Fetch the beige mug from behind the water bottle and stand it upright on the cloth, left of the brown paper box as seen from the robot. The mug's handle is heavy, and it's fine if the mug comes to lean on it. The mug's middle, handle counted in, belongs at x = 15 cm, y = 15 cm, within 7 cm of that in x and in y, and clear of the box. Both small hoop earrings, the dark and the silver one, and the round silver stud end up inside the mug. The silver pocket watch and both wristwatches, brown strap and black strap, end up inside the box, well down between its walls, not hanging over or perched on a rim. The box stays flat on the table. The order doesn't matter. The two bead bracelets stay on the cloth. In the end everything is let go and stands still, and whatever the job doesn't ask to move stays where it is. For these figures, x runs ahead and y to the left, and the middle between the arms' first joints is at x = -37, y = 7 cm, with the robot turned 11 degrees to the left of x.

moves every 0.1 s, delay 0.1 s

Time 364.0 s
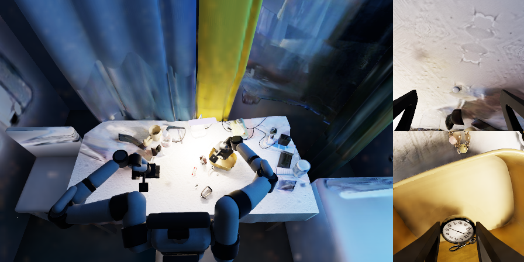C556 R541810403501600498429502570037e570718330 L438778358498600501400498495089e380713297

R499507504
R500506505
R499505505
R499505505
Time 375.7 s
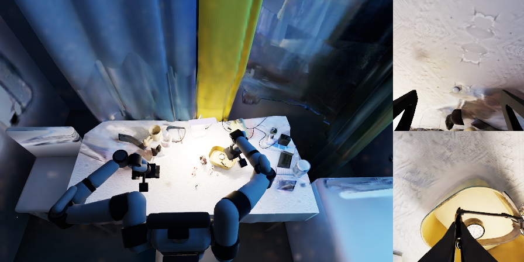C556 R554802396500600498410500457004e567713333 L438778358498600501400498495089e380713297

R499514503e489500506
R499516503e489498506
R498515501
R498515497
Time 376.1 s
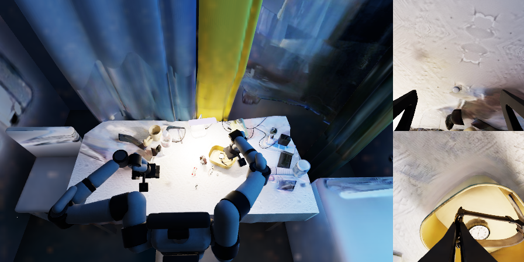C556 R554806399500600500410500457004e563714335 L438778358498600501400498495089e380713297

R498512498
R500507502
R500506503e492497504
R499505503e491496504
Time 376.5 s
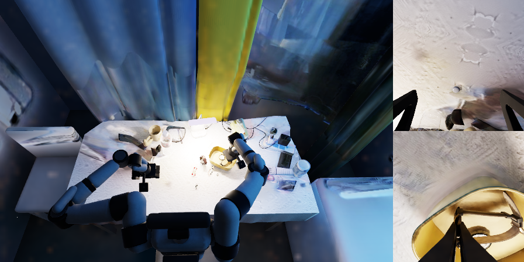C556 R554810397501600498410500457004e562716335 L438778358498600501400498495089e380713297

R497505502
R494501505
R495500504
R496499503
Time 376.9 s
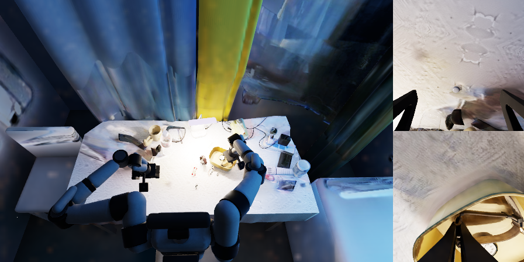C556 R555812397502600498410501457005e560715336 L438778358498600501400498495089e380713297

R496499503
R496500503
R496500503
R497499502
